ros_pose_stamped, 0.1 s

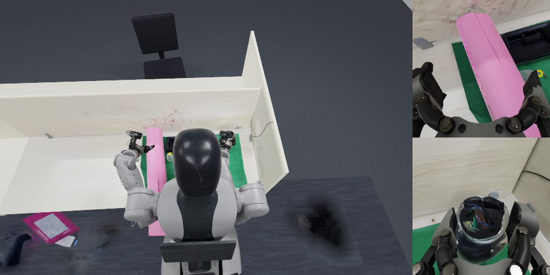R 518 -225 155, 92 -34 -17, -33 -94 9, 77. L 451 346 197, 77 -21 -60, -27 -96 -1, 121. Camera -178 -27 1397, 48 -2 -88, -5 -100 0
right_pose: {position: {x: 0.5177, y: -0.2255, z: 0.1553}, orientation: {x: 0.759, y: -0.101, z: 0.627, w: 0.142}}
right_gripper: {position: 0.0774}
left_pose: {position: {x: 0.4513, y: 0.3461, z: 0.1966}, orientation: {x: 0.886, y: -0.122, z: 0.443, w: 0.058}}
left_gripper: {position: 0.1206}

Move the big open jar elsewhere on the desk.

right_pose: {position: {x: 0.5178, y: -0.2252, z: 0.1551}, orientation: {x: 0.760, y: -0.101, z: 0.626, w: 0.141}}
right_gripper: {position: 0.0548}
